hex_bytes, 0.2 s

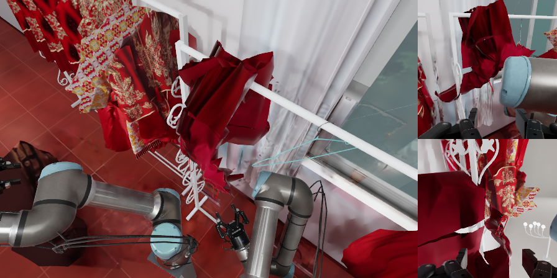R 69 1136 383, -44 -36 82, -86 -8 -50, 74. L -602 762 371, 87 38 33, 35 0 -94, 54. Camera 2360, 0 83 55, 100 0 0

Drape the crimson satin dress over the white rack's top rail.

8047FE7EA800800800266800800800800800800613
